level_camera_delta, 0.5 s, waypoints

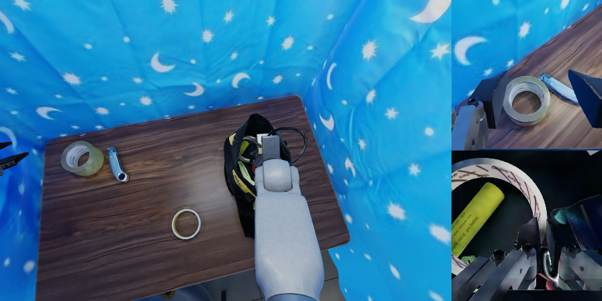R 128 719 266, 4 83 55, 100 -7 3, 9. L -526 491 183, 37 62 69, 88 0 -47, 60. Camera 758, 0 94 35, 100 0 0

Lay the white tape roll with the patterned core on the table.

R510365423505507496491 L500500500500500500499
